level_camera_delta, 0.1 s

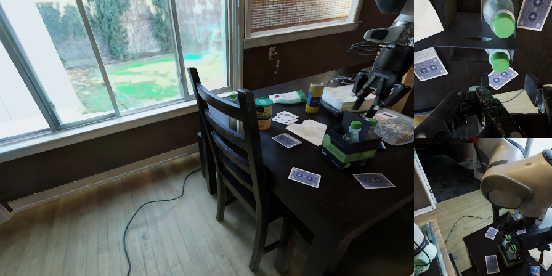R 432 280 531, -26 96 -4, 16 0 -99, 47. Camera 485, -4 54 84, 100 7 0

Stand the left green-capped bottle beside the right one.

R497538506502501501499
